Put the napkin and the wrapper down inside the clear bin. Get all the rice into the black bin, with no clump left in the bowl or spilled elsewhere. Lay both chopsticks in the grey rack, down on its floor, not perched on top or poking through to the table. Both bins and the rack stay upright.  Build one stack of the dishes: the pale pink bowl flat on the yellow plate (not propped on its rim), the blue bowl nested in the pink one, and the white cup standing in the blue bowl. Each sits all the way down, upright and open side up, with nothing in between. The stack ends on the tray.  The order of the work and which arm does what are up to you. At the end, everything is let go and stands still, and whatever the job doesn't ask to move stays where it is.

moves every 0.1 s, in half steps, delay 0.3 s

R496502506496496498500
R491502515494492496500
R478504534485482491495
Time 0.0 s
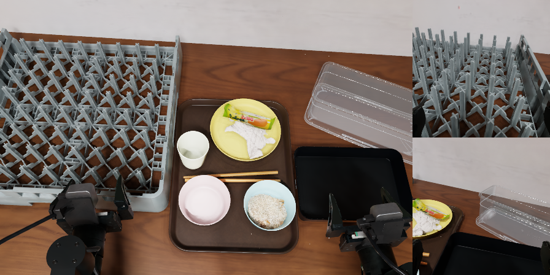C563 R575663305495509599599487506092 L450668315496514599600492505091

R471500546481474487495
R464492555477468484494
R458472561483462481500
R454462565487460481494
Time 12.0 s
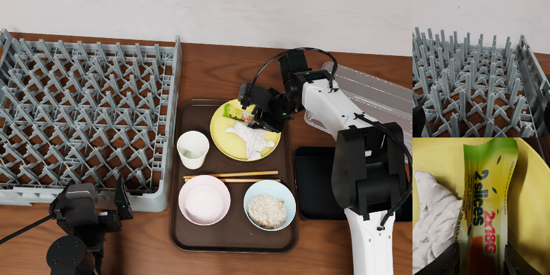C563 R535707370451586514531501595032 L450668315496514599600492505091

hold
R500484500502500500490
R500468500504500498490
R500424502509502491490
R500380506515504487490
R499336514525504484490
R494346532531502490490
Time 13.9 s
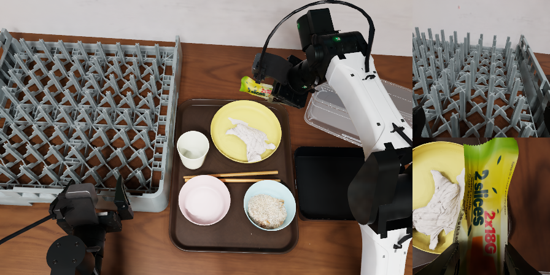C563 R543674369467591526534486593032 L450668315496514599600492505091

R570446501520500495490
R573440505522500495490
R576442503522500495490
R584444500522500495490
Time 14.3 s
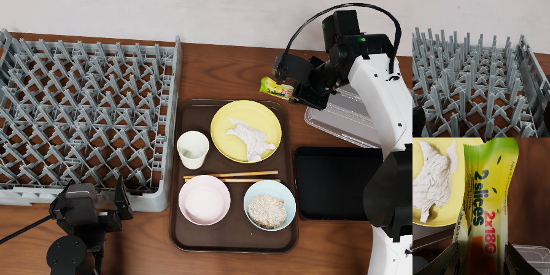C563 R557674368471591528536484592032 L450668315496514599600492505091

R568444501520500497490
R568444501520498497490
R570444501520498495490
R578446499520498495490
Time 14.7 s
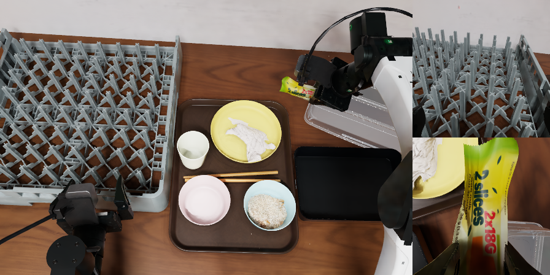C563 R569674368474591531538480590032 L450668315496514599600492505091

R562444500520498497490
R566444499520498497490
R570444499520498497490
R578444499522498495490
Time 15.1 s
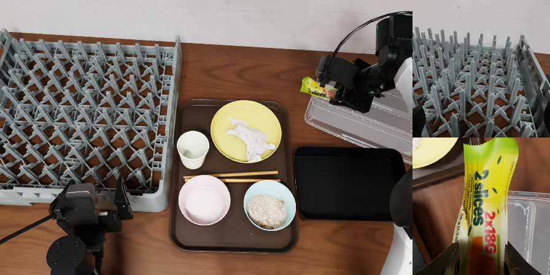C563 R581674368476591533539478589032 L450668315496514599600492505091

R562444502520498495490
R564446502520498495490
R570446503520498495490
R579448505522498495490
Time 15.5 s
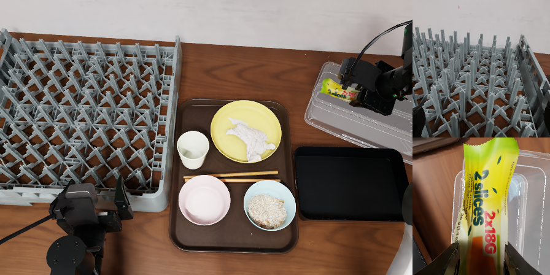C563 R593674367478591535541476588032 L450668315496514599600492505091

R567448509520498495490
R569450511520498493490
R573456513518498493490
R581468511516498493490
